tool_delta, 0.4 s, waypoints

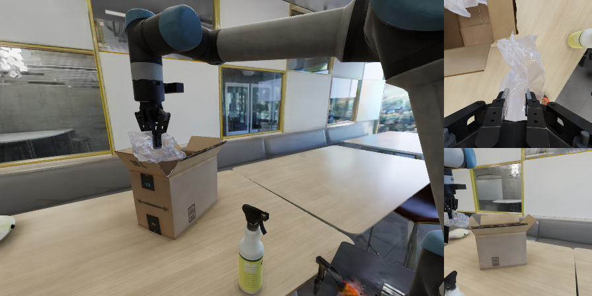R -189 93 482, -1 100 0, 80 1 -60, 20. Camera 503, 0 23 97, 100 2 0

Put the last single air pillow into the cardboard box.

R558436444500500485480
